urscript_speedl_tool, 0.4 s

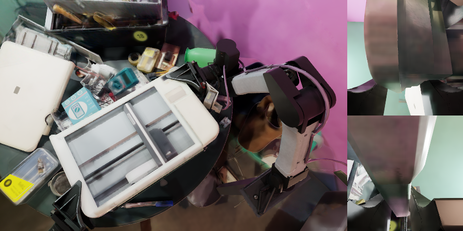R -5 634 348, -91 1 -40, -4 -100 5, 21. L -244 637 16, 59 5 80, 1 100 -7, 42. Camera 764, 1 94 33, 100 -1 0

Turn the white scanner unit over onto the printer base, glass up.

speedl(in_tool([0.000, -0.002, 0.000, 0.01, 0.00, 0.00]), a=5) # right
rq_move(255) # right
speedl(in_tool([-0.001, 0.000, 0.001, 0.00, 0.01, 0.00]), a=5) # left
rq_move(255) # left
